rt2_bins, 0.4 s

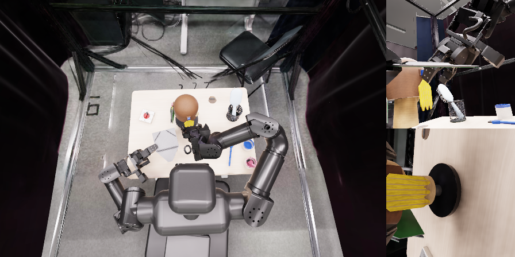R 424 -11 171, 69 15 -71, -21 98 0, 79. L 318 184 167, 47 -85 25, 26 -13 -96, 2. Camera 25 1 1270, 33 -2 -94, -4 -100 1

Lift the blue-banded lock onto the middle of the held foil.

0 127 129 127 128 129 129 66 139 126 117 167 89 135 255
